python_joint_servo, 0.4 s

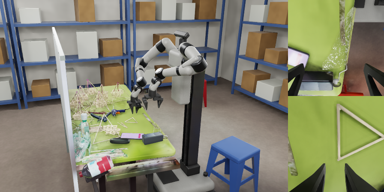R joints -46 24 -77 -105 -12 71 -56, 368 -19 58, -1 -1 -100, 100 1 -1, 29. L joints -55 73 -75 -141 -5 57 -57, 298 178 165, -2 -1 -100, -100 0 2, 89. Camera 918 1697 849, -32 -88 -34, -94 34 0
right.servo_j([-0.810, 0.422, -1.345, -1.837, -0.207, 1.241, -0.970])
right.gripper.move(0.029)
left.servo_j([-0.957, 1.274, -1.317, -2.466, -0.096, 1.002, -1.001])
left.gripper.move(0.089)

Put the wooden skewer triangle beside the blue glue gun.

right.servo_j([-0.767, 0.298, -1.345, -1.710, -0.236, 1.221, -0.969])
right.gripper.move(0.028)
left.servo_j([-0.959, 1.271, -1.312, -2.461, -0.094, 1.000, -1.007])
